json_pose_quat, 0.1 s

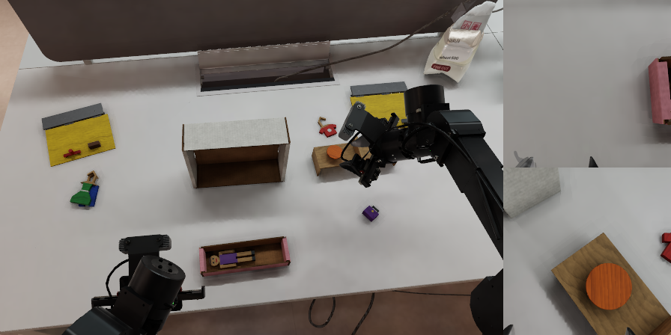R 541 -226 111, 37 51 -78, 82 -57 2, 56. L 313 165 99, 54 5 -84, 1 -100 -6, 26. Camera 155 7 756, 50 -3 -87, -8 -100 0
{"right": {"position": [0.541, -0.226, 0.111], "rotation": [0.147, -0.834, -0.440, -0.300], "gripper": 0.056}, "left": {"position": [0.313, 0.165, 0.099], "rotation": [0.030, -0.959, 0.004, -0.281], "gripper": 0.026}}

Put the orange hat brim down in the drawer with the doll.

{"right": {"position": [0.546, -0.235, 0.113], "rotation": [0.150, -0.839, -0.425, -0.305], "gripper": 0.057}, "left": {"position": [0.312, 0.165, 0.099]}}
